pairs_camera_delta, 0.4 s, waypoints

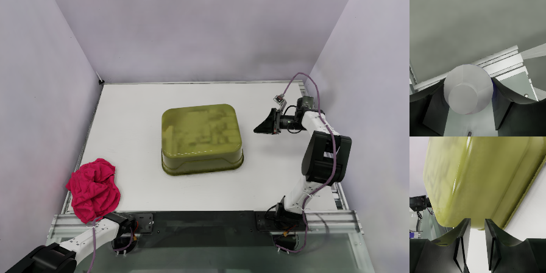R 225 -30 946, -89 -8 45, 44 6 90, 19. L -502 759 529, -25 95 18, -93 -28 22, 50. Camera 949, -1 -51 -86

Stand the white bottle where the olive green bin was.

R: position x=+0 y=+0 z=+0 grip=-1 | L: position x=+27 y=-153 z=-100 rotation rx=-3.2 ry=-2.4 rz=+0.9 grip=-42
